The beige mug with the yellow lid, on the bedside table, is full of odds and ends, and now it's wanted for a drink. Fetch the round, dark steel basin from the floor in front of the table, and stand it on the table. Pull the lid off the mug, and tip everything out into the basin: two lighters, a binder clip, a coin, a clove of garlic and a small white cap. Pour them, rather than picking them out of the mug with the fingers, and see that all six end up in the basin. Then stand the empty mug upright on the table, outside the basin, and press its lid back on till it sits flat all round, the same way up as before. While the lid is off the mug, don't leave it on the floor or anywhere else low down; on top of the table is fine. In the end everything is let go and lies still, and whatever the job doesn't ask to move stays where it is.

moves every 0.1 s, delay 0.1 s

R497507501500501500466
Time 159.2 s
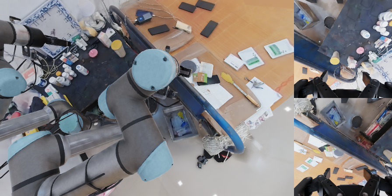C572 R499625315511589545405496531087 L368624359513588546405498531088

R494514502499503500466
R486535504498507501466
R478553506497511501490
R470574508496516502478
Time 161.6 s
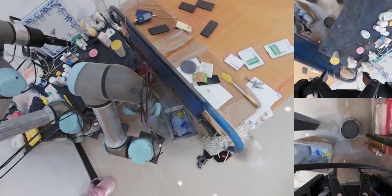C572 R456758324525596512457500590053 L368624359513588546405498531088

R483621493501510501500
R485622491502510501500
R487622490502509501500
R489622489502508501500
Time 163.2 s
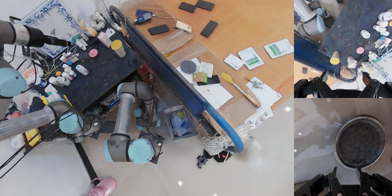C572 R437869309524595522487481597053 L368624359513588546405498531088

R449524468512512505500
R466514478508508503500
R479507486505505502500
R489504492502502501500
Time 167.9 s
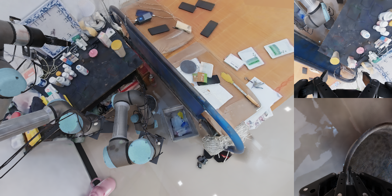C572 R426878306523593530500469595007 L368624359513588546405498531088

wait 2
R503495499498500500493
R506488498496500501493
R515469496490499501493
R523452494485498502493
R530431494480495503493
R535415493477492503493
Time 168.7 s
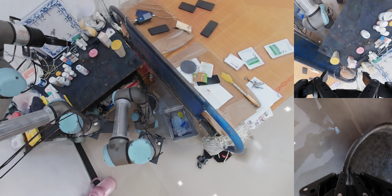C572 R429872306522595524499476597007 L368624359513588546405498531088

R535402494477489504493
R535395494477486504493
R532390495479483504493
R530388496481481504493
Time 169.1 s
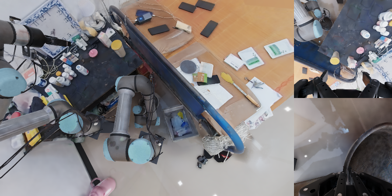C572 R438850305518598507491495599007 L368624359513588546405498531088

R526386498484479505493
R524385500485478505493
R521385501487476505493
R519384502489475505493
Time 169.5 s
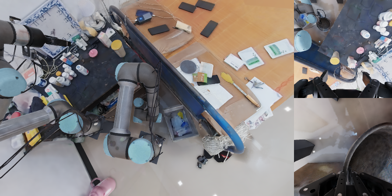C572 R445823306515599496475508596007 L368624359513588546405498531088

R516384503490473506493
R515384504491472506493
R513384504492471506493
R513384505493471506493
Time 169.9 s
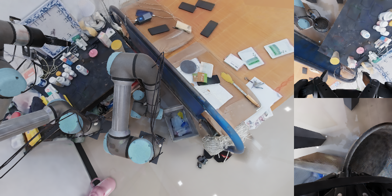C572 R449795307512599490454515587007 L368624359513588546405498531088

R512385505493471507493
R512385505493471507493
R512385505493471507493
R512384505493471507493
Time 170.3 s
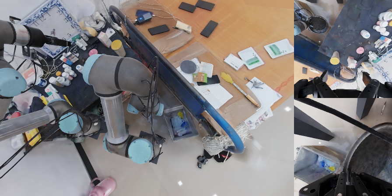C572 R452767310510599487433517573007 L368624359513588546405498531088

R511384505493470507493
R511383507494470507493
R506383511495470507493
R501383515496470508493
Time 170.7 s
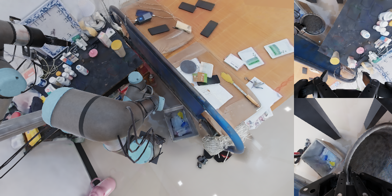C572 R455740312508598483417516553007 L368624359513588546405498531088

R489388523499470509493
R478392531501469510493
R459407543505471512493
R444420552509473514493
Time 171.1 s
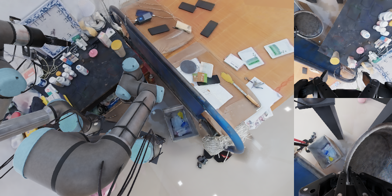C572 R454713317505598483405510531007 L368624359513588546405498531088

R429443560512478515493
R418462566515482516493
R411482568517487516493
R407497569517490516493
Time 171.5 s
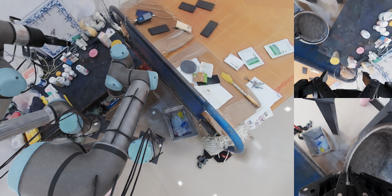C572 R439698331496600493401497512007 L368624359513588546405498531088

R404509569518493516493
R403516569518495516493
R404522567518496516493
R406525566518496515493
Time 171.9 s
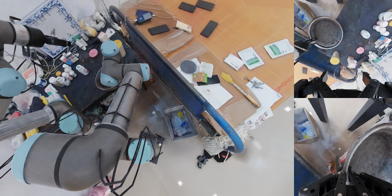C572 R416699347483598507402482504007 L368624359513588546405498531088

R420537555515497513493
R434547545512497511493
R454551530508498508493
R471551518505499505493
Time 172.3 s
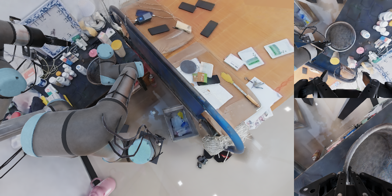C572 R397707361472594519404471498007 L368624359513588546405498531088

R483542509503499503493
R491533503
R495522501
R497514500
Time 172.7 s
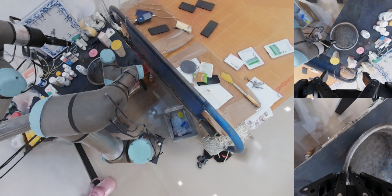C572 R392717365468592522405468496007 L368624359513588546405498531088

R498508499
R498505499
R498503499
R498502499
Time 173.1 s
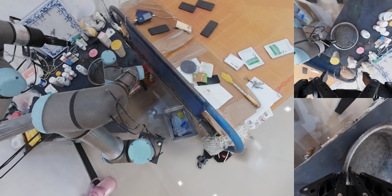C572 R391719365468592522405468496007 L368624359513588546405498531088

R498502499
hold
hold
hold
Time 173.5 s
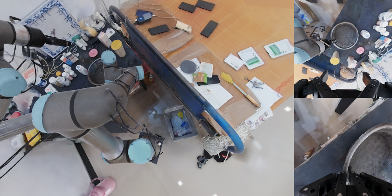C572 R391720365468592522405468496007 L368624359513588546405498531088

hold
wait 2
R501500500500500500540
R501502500500500500540
R501501500500500500540 L503505505499498500500
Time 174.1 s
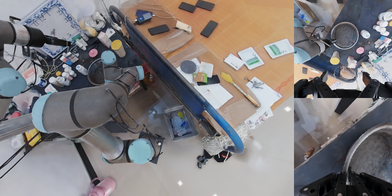C572 R391720365468592522405468496007 L368624359513588546405498531088

R501501500500500500540 L506510510497495500500
R503495498500500500540 L515524525493488499500
R505490497500500500540 L524537539489482499500
R511473496503500499540 L533550554485475498500
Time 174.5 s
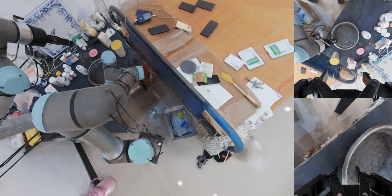C572 R391720365468592522405468496047 L370626362512589544404499528088

R517458495506499499540 L540561565481470498500
R521460506519495498532 L545568572479466497500
R523467518530491498519 L547573577478464497500
R525474530541488497500 L549575579477463497500
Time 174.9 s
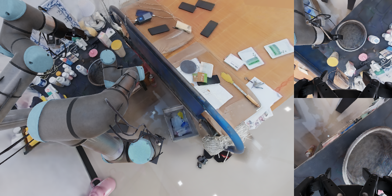C572 R394712365468591527405469493085 L379639376505595532400504505088

R526478539547485497500 L549577580477463498500
R529475544551484496500 L548580578477464498500
R532471547552484496500 L546584575478465498500
R534466546550485496500 L538588561482471498500
